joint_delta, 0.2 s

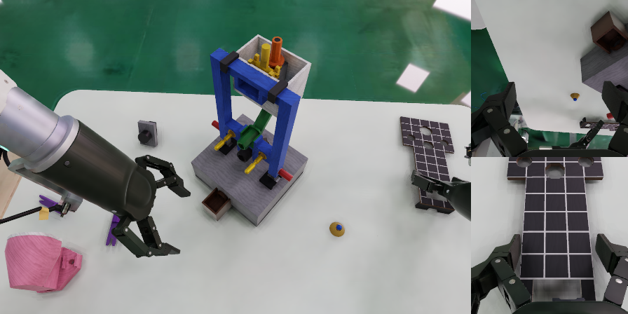R joints 70 -36 -65 76 -156 -33 152, 538 -448 13, 65 -13 -75, -20 -98 0, 83. L joints -146 68 161 -64 0 59 -167, 374 103 180, -10 -43 -90, 99 -7 -8, 93. Camera 238 -3 651, 49 4 -87, 2 -100 -3

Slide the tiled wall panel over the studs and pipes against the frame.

R501498501501499497501476 L500500500500500500500501
